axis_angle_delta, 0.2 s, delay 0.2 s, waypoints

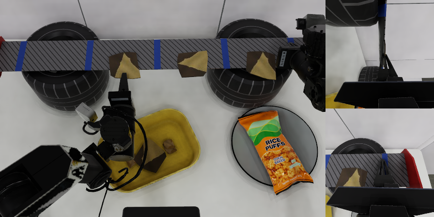R 497 -312 171, 84 1 -55, 0 -100 -1, 0. L 409 102 161, 100 5 2, -2 1 100, 0. Camera 5 -2 851, 42 1 -91, 1 -100 0

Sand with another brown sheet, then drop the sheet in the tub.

right position: -0.5 0.1 -2.2; rotation: -0.14 0.99 0.07 3.7
left position: 0.1 -7.1 -0.9; rotation: 0.11 0.37 -0.92 2.0; gripper: 0.0
